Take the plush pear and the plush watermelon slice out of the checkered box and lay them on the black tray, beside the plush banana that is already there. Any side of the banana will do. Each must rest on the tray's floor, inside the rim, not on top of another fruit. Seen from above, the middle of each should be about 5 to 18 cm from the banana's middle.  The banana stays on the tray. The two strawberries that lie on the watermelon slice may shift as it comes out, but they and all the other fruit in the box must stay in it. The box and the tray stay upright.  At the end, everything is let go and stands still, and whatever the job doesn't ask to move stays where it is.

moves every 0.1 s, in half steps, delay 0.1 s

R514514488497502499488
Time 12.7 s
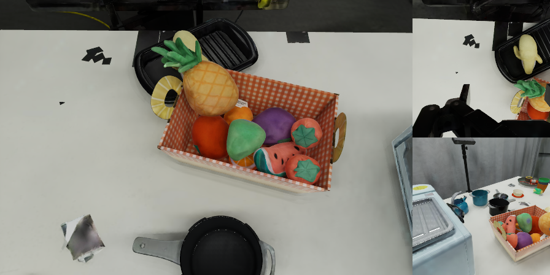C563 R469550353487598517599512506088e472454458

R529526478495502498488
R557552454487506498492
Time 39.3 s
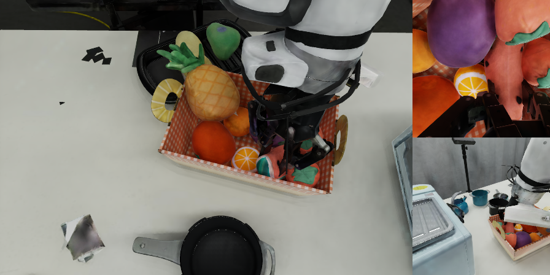C563 R526623298488595471569487429034e490483388

R496500502503500501466
hold
R496484502
R496470500
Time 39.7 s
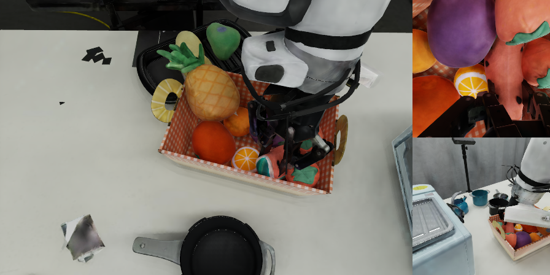C563 R526623298488595471569487429034e490483388

R495454498
R493438499
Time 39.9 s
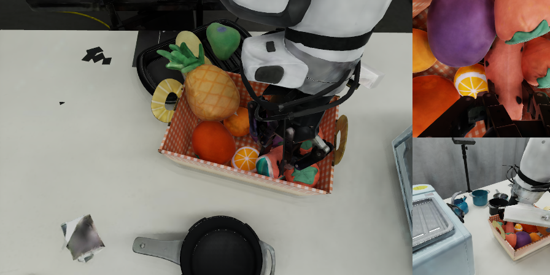C563 R526623298488595472569487429034e490482388

R493426499
R492418502
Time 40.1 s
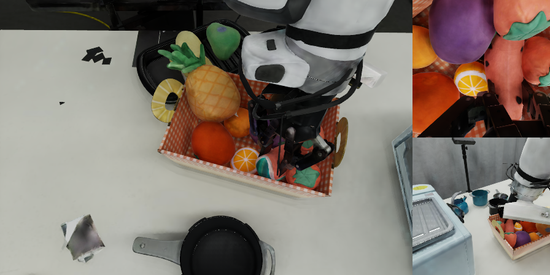C563 R526620297488595472569488429034e489481389

R492404506
R490392512
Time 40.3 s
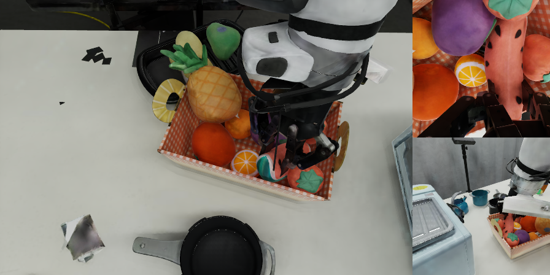C563 R525616296488595472569488429034e488480390

R480366526503520494490
R469342539504542486490
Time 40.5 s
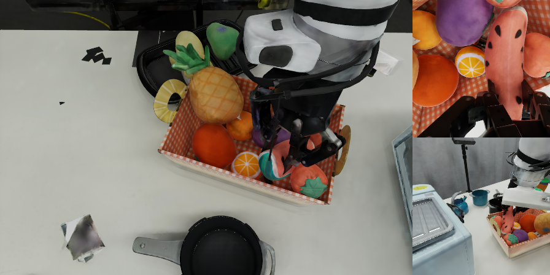C563 R525610295488595472568487428034e487477393

R442340570507564478490
R418350596507576476490
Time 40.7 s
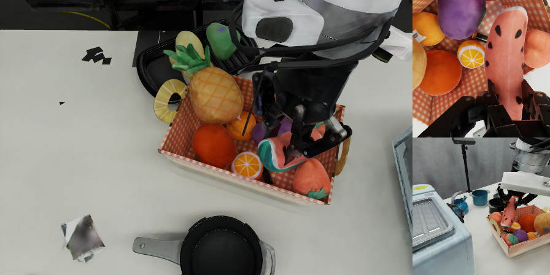C563 R523597296490597476555485418034e484470399

R391390626508586473490
R373428645510592472490
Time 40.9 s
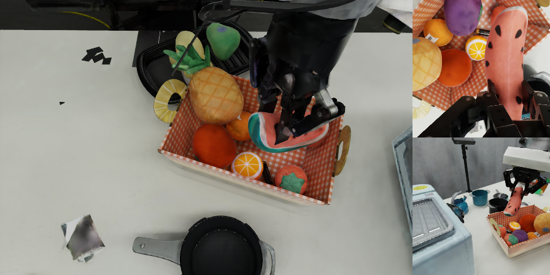C563 R519590299492597479541484410033e482466405

R366460657510594472490
R363478659510596472490
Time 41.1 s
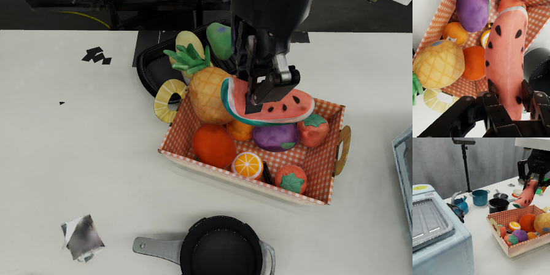C563 R510585308495599484519485403033e479461414

R364484657508596473490
R366484653506598472490
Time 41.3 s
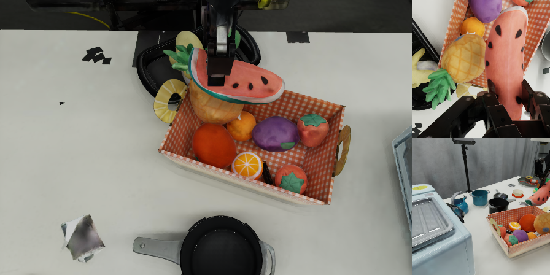C563 R500585317499599489495489401033e476457422

R369482649506598472490
R370482647504598473490
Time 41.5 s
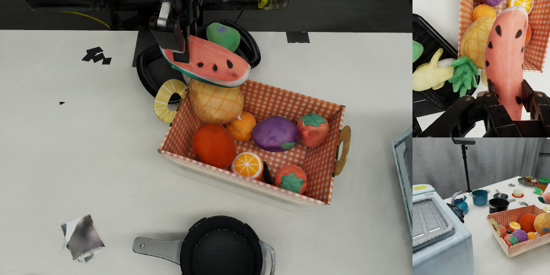C563 R490585327504600493471494405033e474455430

R375498644504598473490
R380514641504598473490
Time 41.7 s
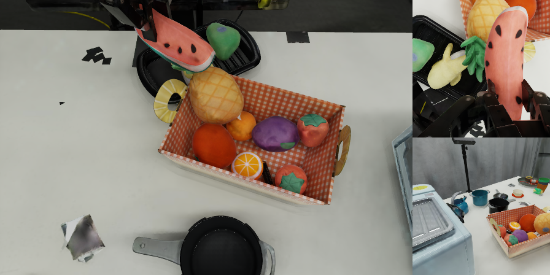C563 R477585339511599493444501417033e472453440

R399556624503584476490
R414590607501570481490
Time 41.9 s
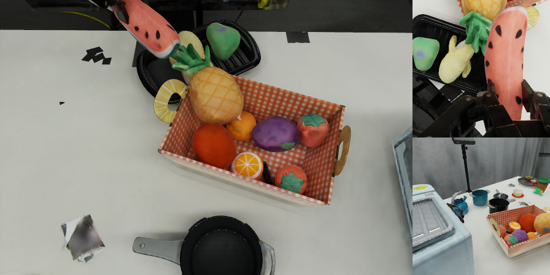C563 R471587346515599493430506428033e471453445

R440616575500554487490
R458630552500542491490
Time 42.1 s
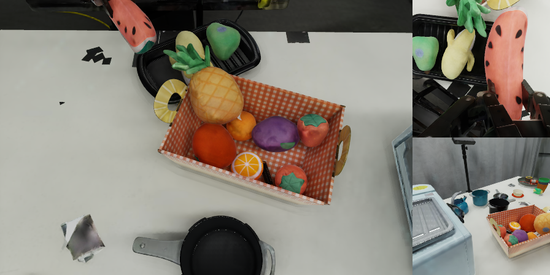C563 R465593353520598491419511442033e470453446

R472614528502530495490
R479596516502520499490
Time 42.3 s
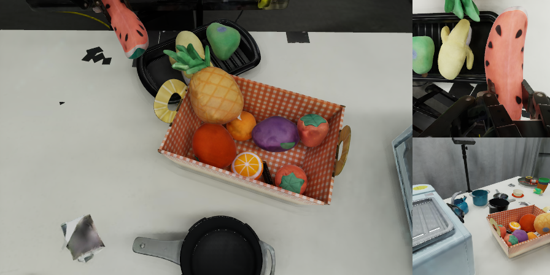C563 R462601358523597489414514451033e469453440

R484562504502512504490
R486532494500506504490
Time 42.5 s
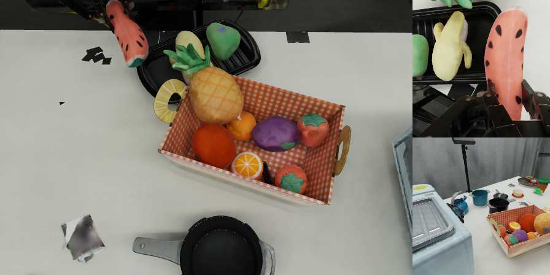C563 R462609360523597489412516456033e468454433

R487510489
R490498490
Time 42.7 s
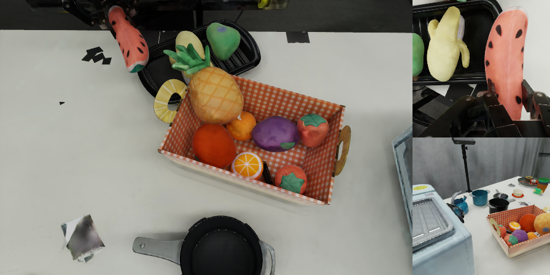C563 R461612360523597490411517457033e468455428

R489496492495502503490
R491496496
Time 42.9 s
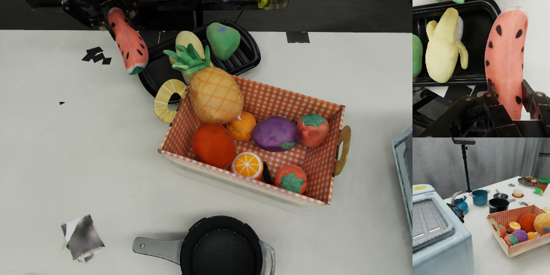C563 R461612359523597490411516457033e468456428

R492496498
R496498500
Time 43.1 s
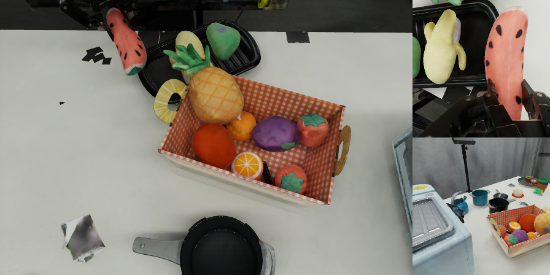C563 R460612359522597489411515458033e468456428

hold
hold
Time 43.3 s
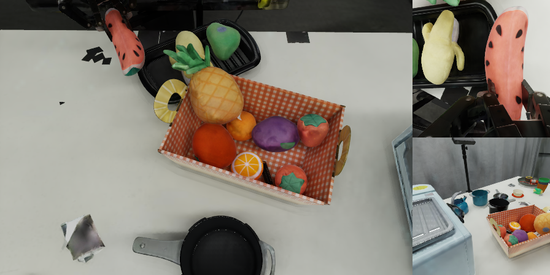C563 R460612358522597488411515458033e468456428

R502498504
R500498504
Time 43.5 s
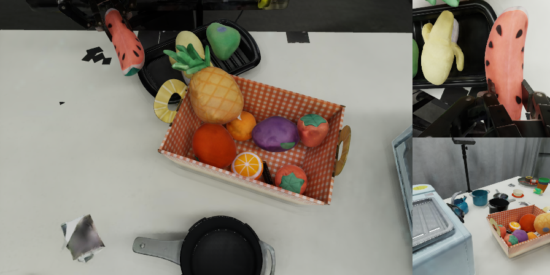C563 R460612358521597488411514458033e468456428

R500498504
R500498504
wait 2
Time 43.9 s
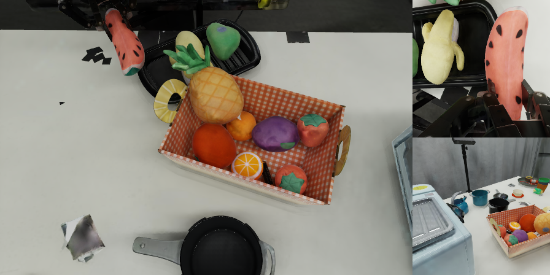C563 R460612359521597488411514458033e468456428

hold
hold
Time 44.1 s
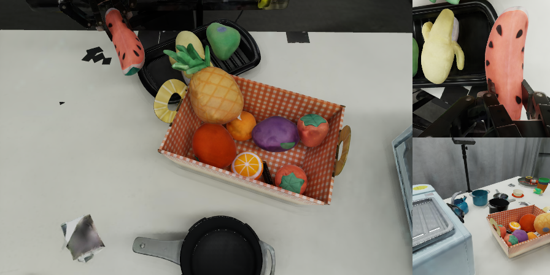C563 R460612359521597488411514458033e468455428

hold
hold
hold
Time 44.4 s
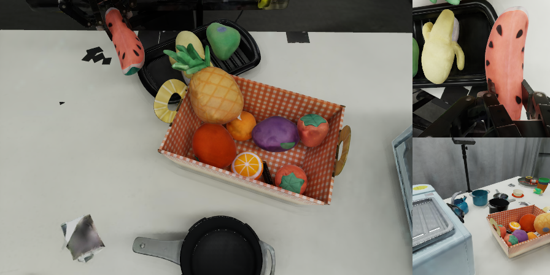C563 R460611359521597488411514458033e468455428

hold
hold
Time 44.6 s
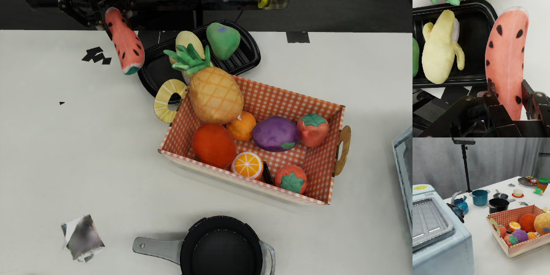C563 R460611359521597487411514457033e468455428

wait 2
R519512497501496502490
R536522492504494503490
R557536488505490504490
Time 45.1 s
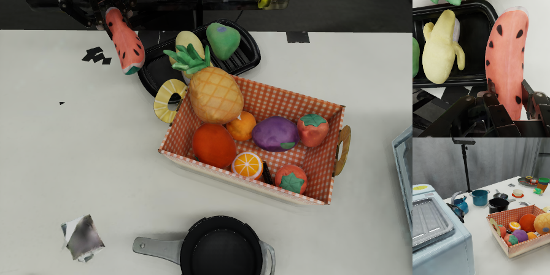C563 R461611359522597488411514456033e469455428

R573550484506488506490
R570568483506488506490
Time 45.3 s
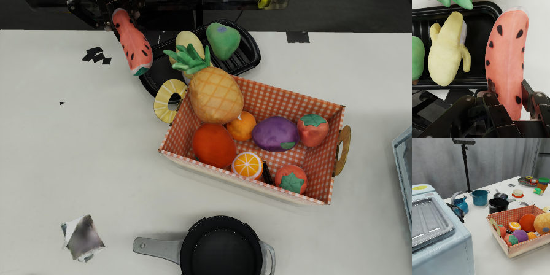C563 R465612359521597488412514454033e470456427

R562582480506488506490
R539584479505492504490
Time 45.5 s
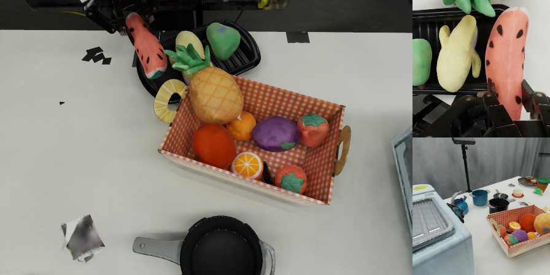C563 R470615358521597490413513452033e472457424

R522582482505496504490
R508574482
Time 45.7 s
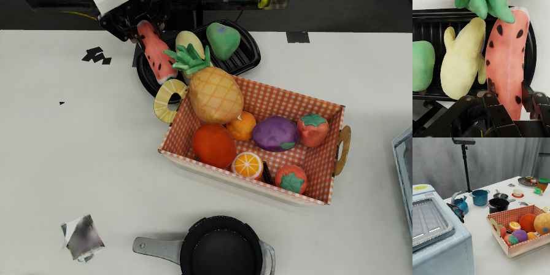C563 R474619358520598491414513450033e474459418

R502566483
R500550484
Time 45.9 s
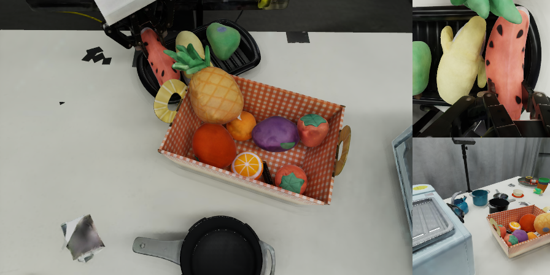C563 R474623358519598491415512449033e475461413

R501536486
R501526486
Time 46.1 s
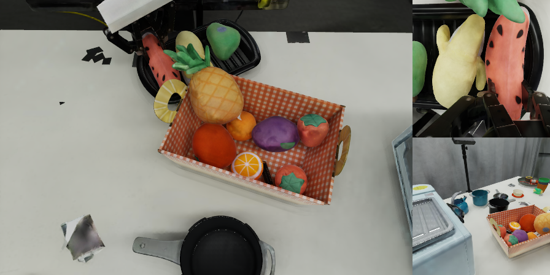C563 R474626358519598492415512449033e476463410

R502518487
R503516489
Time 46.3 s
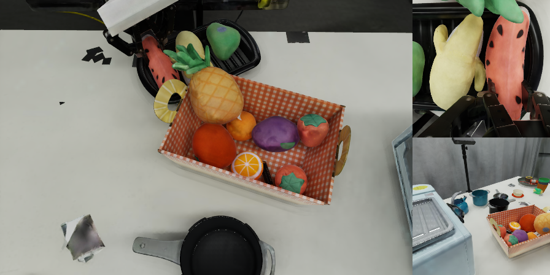C563 R474627357519598492415512449033e476463408

R503516489
R502516492
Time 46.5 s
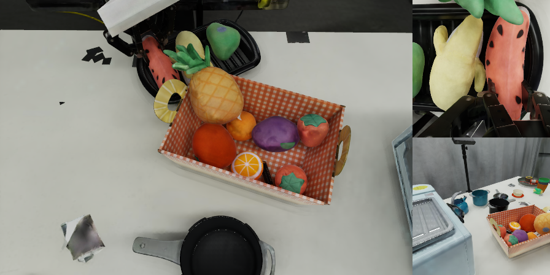C563 R474627357519598492415512449033e476464408

R501514493
R501510497
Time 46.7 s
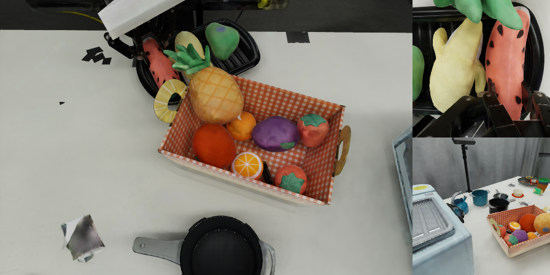C563 R474627356519598492415512449033e475464407

R500506500
hold
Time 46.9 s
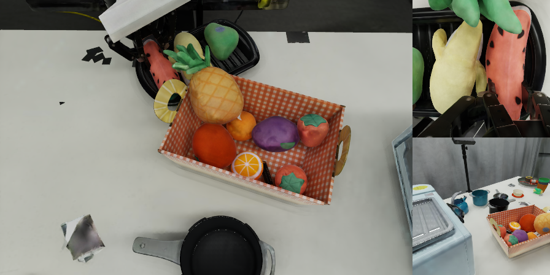C563 R474628356519598492415512450033e475465406

hold
hold
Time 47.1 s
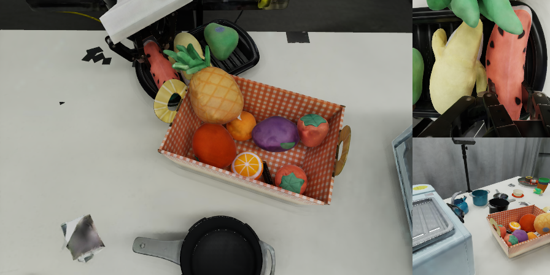C563 R475629356519598492415513449033e475465406

R498498501500500500514
R498498501500500500513
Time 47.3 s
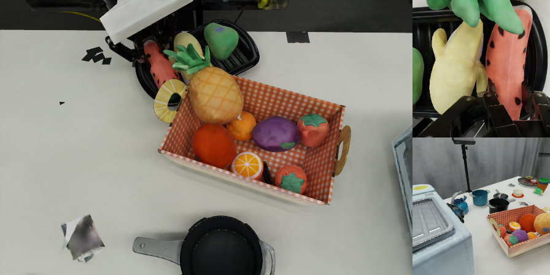C563 R475629356519598492415513449033e476465405

R498498501500500500513
R500496500500500500506
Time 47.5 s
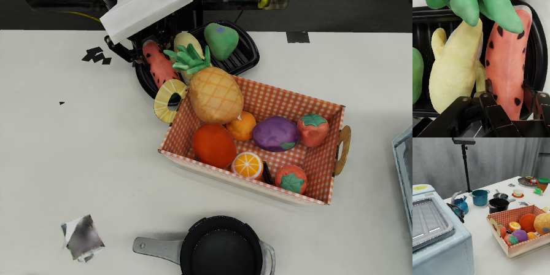C563 R474629356519598492415512450043e476465405

R496476502
R494456501
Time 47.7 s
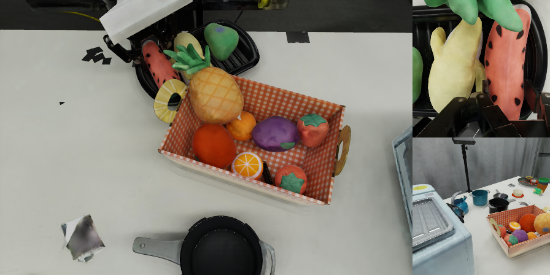C563 R474629356519598492415512450046e475465405

R488420504
R490388512
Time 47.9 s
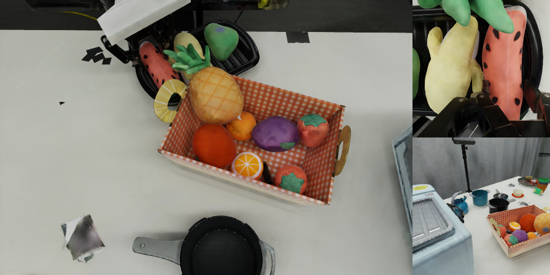C563 R472628355517598493415511449046e475464406

R496354522499502494500
R504332532498504492500
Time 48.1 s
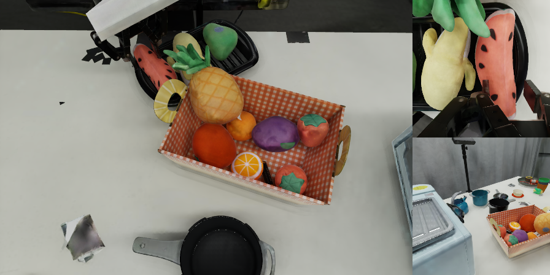C563 R469622353516598492415510448046e474461412

R510348540500504491500
R512372544501504493500
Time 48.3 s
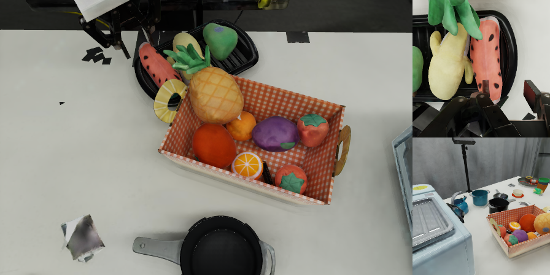C563 R468609352516598491415510449046e471456427

R510416544502502495500
R508454541504502495500
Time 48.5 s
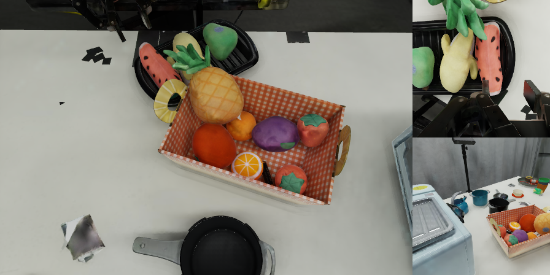C563 R469603353517598490415510449046e469454435

R511480537505502497500
R511494533507502496500
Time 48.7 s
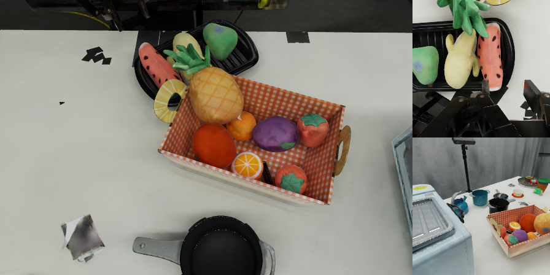C563 R468599354518598489415510449046e469453440

R509496529506500499500
R510496527506500499500
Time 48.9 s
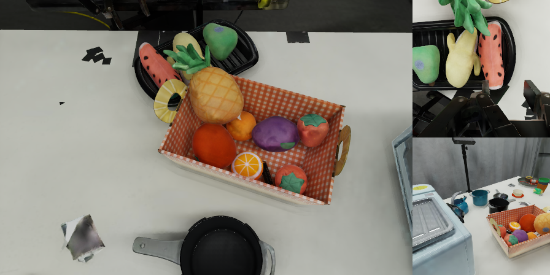C563 R469599355518598490415511449046e469453441

R507492521
R506492515
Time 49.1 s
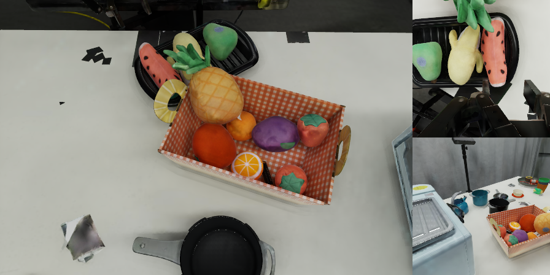C563 R469600356518598492415511449046e469453442

R504492507
R501494502
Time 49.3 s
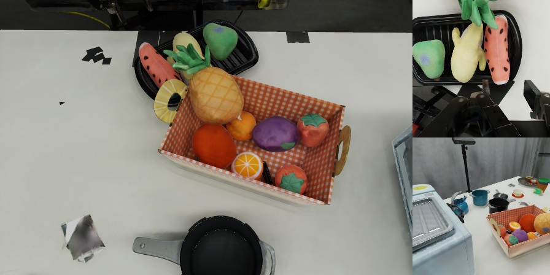C563 R470599357519598492415512449046e469453443

hold
hold
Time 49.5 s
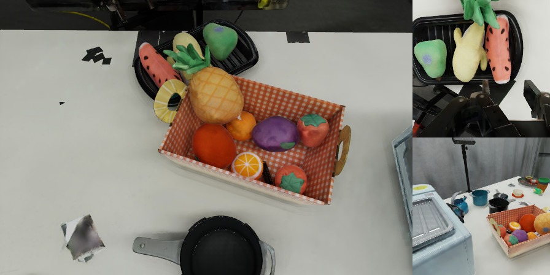C563 R470598358519598492415512449046e469453445

R497504499
R497504499
